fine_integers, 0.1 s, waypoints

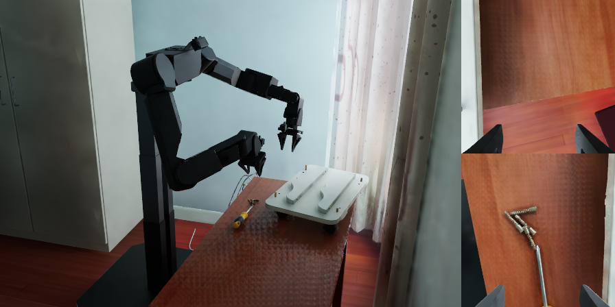R 423 27 160, 7 33 -94, 98 -21 0, 49. L 494 341 164, -6 -34 -94, -98 21 -1, 49. Base. Camera 865 -1624 863, -29 89 -34, 95 31 0
42254,2712,16016,-22490,-18260,-4015,4927,49370,34148,16433,17916,-22218,3350,4893,0,0,0

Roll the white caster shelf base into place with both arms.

42191,2759,15986,-22341,-18263,-4040,4915,49396,34039,16405,17950,-22193,3491,4900,503,-62,0
